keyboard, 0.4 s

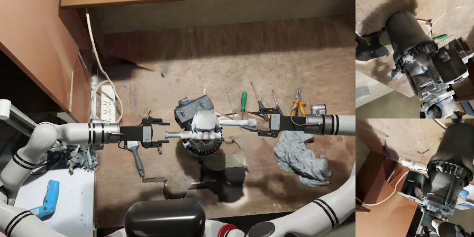R 224 819 294, -96 26 15, -3 40 -92, 45. L -55 817 259, 92 36 12, 4 -40 92, 46. Camera 1130, -2 94 35, 100 2 0

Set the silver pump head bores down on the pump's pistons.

R> d22 r59 s4 L> a23 r59 s3 k1 j6
